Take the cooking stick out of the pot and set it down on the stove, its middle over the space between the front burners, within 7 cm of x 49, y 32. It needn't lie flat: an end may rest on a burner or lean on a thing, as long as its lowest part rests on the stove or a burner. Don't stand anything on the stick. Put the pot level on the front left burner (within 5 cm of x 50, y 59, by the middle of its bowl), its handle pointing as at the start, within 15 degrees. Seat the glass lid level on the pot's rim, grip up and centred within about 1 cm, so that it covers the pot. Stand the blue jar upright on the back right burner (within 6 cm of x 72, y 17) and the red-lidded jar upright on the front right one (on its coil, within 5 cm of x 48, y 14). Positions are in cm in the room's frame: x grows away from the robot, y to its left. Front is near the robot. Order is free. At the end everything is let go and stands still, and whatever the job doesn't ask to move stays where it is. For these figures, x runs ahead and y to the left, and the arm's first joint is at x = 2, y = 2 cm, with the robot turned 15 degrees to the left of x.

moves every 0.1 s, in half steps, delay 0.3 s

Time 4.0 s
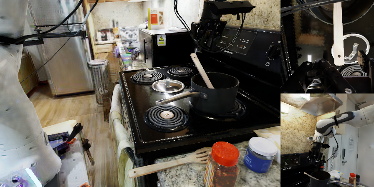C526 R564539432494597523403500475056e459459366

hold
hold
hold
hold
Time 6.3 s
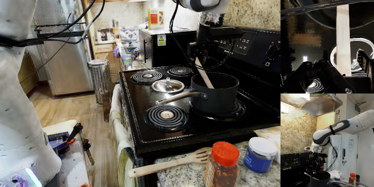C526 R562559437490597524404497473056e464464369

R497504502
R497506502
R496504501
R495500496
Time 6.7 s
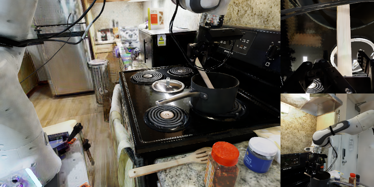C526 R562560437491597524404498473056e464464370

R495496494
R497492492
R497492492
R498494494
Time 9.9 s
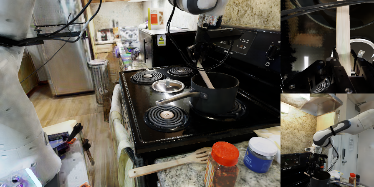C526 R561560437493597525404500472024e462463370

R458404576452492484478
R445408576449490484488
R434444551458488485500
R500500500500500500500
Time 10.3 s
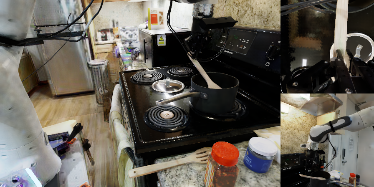C526 R558551445496599514405500468007e460463374

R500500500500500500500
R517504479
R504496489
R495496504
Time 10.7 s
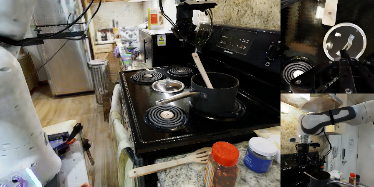C526 R550542456500600500408500461000e456464380

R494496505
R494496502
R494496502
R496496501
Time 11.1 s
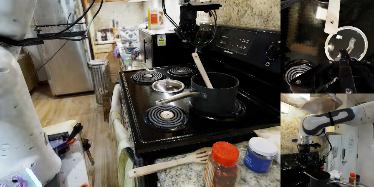C526 R552543454500600501407500462000e457464379

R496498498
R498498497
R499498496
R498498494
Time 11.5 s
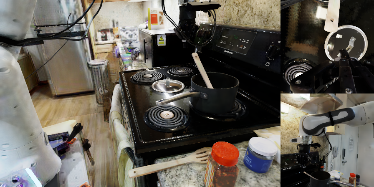C526 R551542454500600501408500462000e457464379

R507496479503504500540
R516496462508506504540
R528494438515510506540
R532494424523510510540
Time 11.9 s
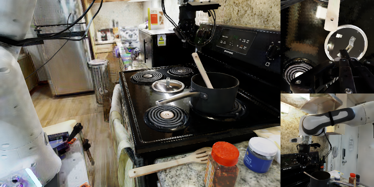C526 R551542454500600501408500462000e457464379

R524494433525508509534
R519494440525506509525
R512496453522506506515
R506498465521504504506
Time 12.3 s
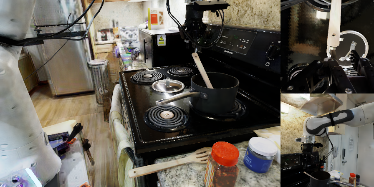C526 R557542446498600505406500466035e459463376

R504500472518504504500
R502500476516502505500
R501500482515502503500
R501498484514502502500
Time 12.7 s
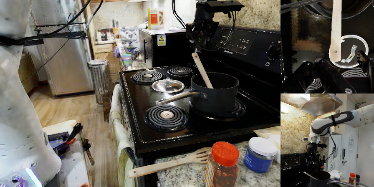C526 R561541437495599513405499470055e460461370

R499498486514500502500
R499498488514500502500
R499498488514500502500
R500498490513502500500
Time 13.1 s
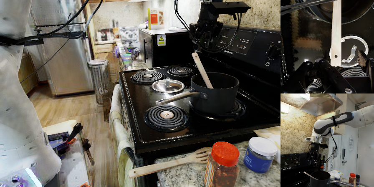C526 R563541434493598517404498472055e460461368

R496500495510500500500
R494500499510500500500
R492500503507500499500
R492500503507500499500
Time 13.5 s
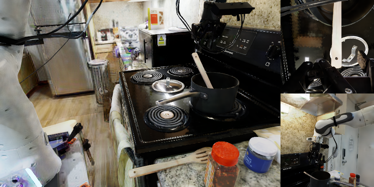C526 R564540432492598520404498473055e461461367

R492500503507500499500
R493500501507500499500
R493498501507500499500
R494498499
R496498498
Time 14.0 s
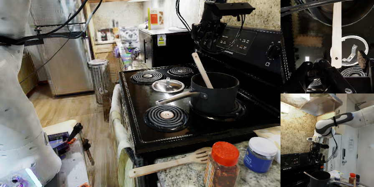C526 R564541431492597522404498473055e461460366

hold
hold
hold
hold
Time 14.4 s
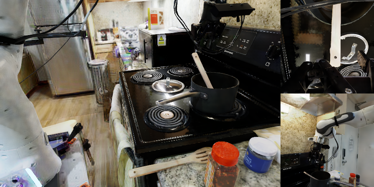C526 R563540431492597524404499473055e460459366

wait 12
R505524509500502500500
R505546516500506500500
R503568523500508500500
R500578526498508501500
R496574524498508501500
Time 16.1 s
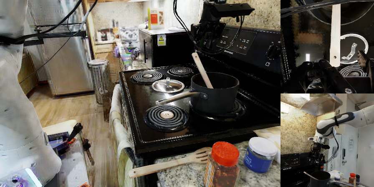C526 R563541431493597524404500473055e460459366

R496562521498508501500
R495546516498508501500
R493534513498508501500
R493528511498506501500
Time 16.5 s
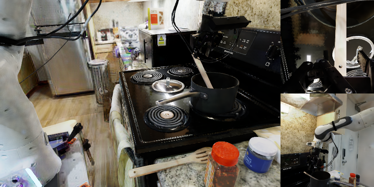C526 R564550434493597525403500474055e462461367

R493524511
R493524511
R493524511
R492524509
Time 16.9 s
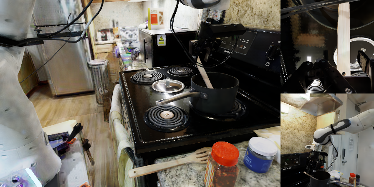C526 R564556436493597525403499476055e463463368

R492522509
R493516508
R492510506
R494508505
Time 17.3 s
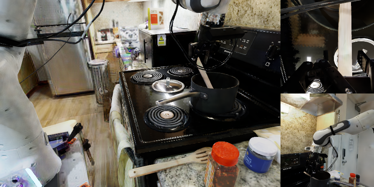C526 R564559437493597525403499476055e464464369

R494506505
R494506505
R494506505
R494504505
R496502501
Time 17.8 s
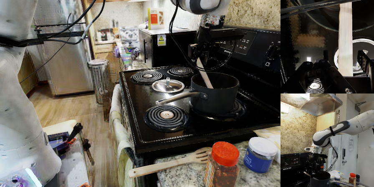C526 R564560437493597525403499476055e464464369

R499500498
R499500496
R501498494
R501498494
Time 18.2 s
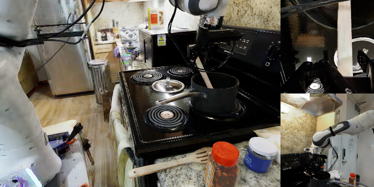C526 R563561438493597525403499477055e464464370

R499498496
hold
hold
hold
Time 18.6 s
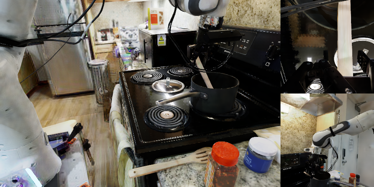C526 R563561438493597525403499478055e464464370

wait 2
R499498498499500498460
R499498498499500498460
R499498498500500500460
R499498498500500500460
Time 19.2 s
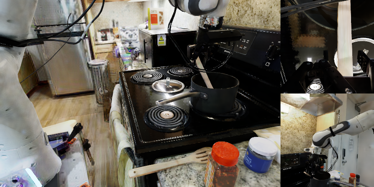C526 R563561438493597524403499478054e464464370

R500498497500500500468
R500500497500500500475
R502500499500500500475
R502500499500500500475
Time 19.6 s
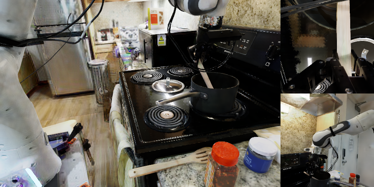C526 R563561438494597524403499478025e463464370

R497482512493498498490
R494464528484498495490
R488432553471496492490
R482406572459494489490
R467398581453488488490
R456402580452486487490
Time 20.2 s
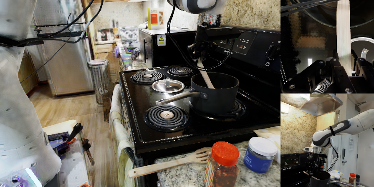C526 R562559439495598521403500477025e462464371

R444440558460482488490
R439478535470480490490
R434504516477480493490
R427516494481480495490
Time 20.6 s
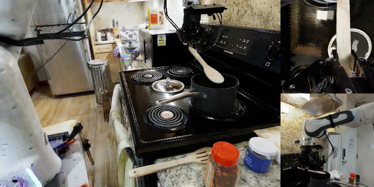C526 R553543451500600501405501470025e458463378

R415518482485480497490
R408518480489478496490
R431512483494482495490
R429512484494480495490
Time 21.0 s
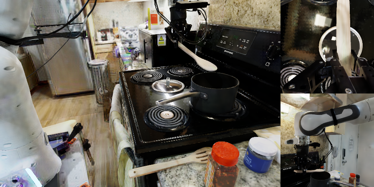C526 R543543457504599491408500460025e452462381

R423514486495478494490
R415518488495476494490
R433514489496480495490
R430512488496478495490
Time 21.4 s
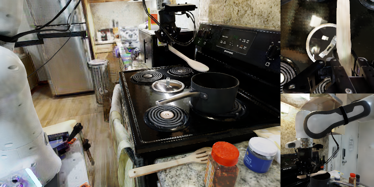C526 R531545456506599488412500453025e446456378

R429514489496476495490
R419518490495474494490
R437512493495478494490
R438520495495478494490
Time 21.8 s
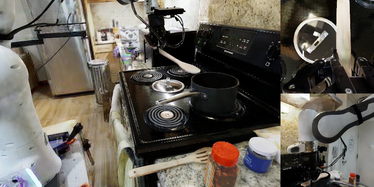C526 R520548455508599487416500445025e440452374

R441530495496478495490
R435540495496476495490
R454530496496482495490
R460540498498482494490
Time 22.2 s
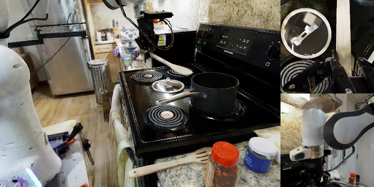C526 R509551454510598486421499438025e435449371

R466552499498484494490
R464566500498484494490
R476550501499488496490
R484558505499492496490
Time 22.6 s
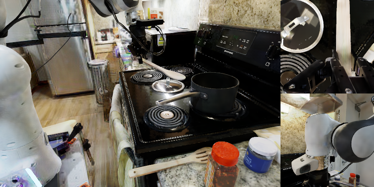C526 R499559454512598485427499431025e432447370

R495566509499494496490
R499584511499494496490
R501570514499496496490
R503572518500496497490
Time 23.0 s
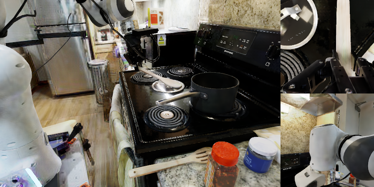C526 R494567452513598485431498428025e431447370

R505568519
R506566521
R507560519500496497490
R509552518
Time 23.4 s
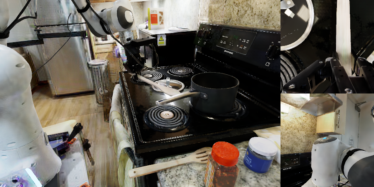C526 R493578451514598485433499426025e434449374

R509544518
R511536517
R512530519
R512528519
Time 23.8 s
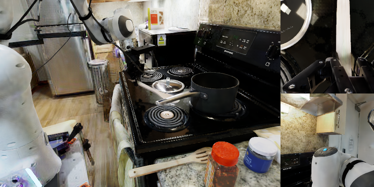C526 R492587451514598486434499425025e436452377

R513526517
R512526516
R512526516
R512522516
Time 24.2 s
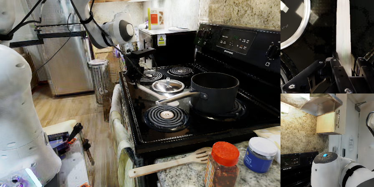C526 R491590451514598486434499425025e437453379

R512518516
R512516516
R512514516
R512512516
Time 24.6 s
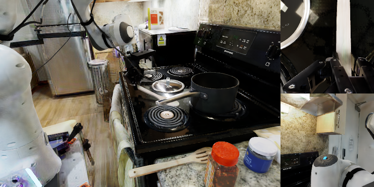C526 R491592452515598486434499425025e438454379

R511508514
R510504513
R506500508
R504498505
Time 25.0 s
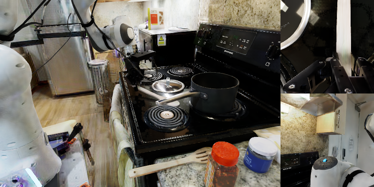C526 R492594452515598486434500425025e439454380

R500496500
R499496498
R499496496
R499496496
